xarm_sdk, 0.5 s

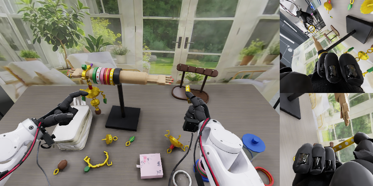R 517 -191 255, 78 55 30, -56 37 74, 69, tips -44 -107 210, -29 -194 207, -10 -117 108, 4 -115 106, 15 -113 96. L 436 199 258, -11 -99 4, 99 -11 -8, 93, tips -66 102 194, -46 217 193, -8 129 111, 4 125 97, 20 119 86. Camera 87 -21 690, 73 2 -68, 2 -100 -1
right.set_servo_cartesian([516.9, -190.5, 255.1, 68.0, 36.8, 111.9])
right.set_gripper_position(599)
right.move_thumb(-43.7, -107.3, 209.8)
right.move_index(-29.4, -193.7, 206.7)
right.move_middle(-9.6, -117.4, 108.0)
right.move_ring(4.2, -115.4, 106.4)
right.move_little(15.1, -112.8, 96.5)
left.set_servo_cartesian([435.6, 198.7, 257.9, -66.1, 84.9, -162.6])
left.set_gripper_position(850)
left.move_thumb(-66.3, 102.3, 194.4)
left.move_index(-46.2, 216.8, 192.6)
left.move_middle(-8.1, 128.7, 111.0)
left.move_ring(4.3, 125.1, 96.5)
left.move_little(20.3, 118.6, 86.2)

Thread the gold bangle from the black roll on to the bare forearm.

right.set_servo_cartesian([552.2, -171.2, 279.6, 57.9, 26.9, 108.9])
right.set_gripper_position(540)
right.move_thumb(-44.3, -106.9, 209.7)
right.move_index(-29.6, -194.0, 206.7)
right.move_middle(-9.7, -117.5, 108.0)
left.set_servo_cartesian([435.6, 198.7, 257.9, -66.8, 84.8, -163.2])
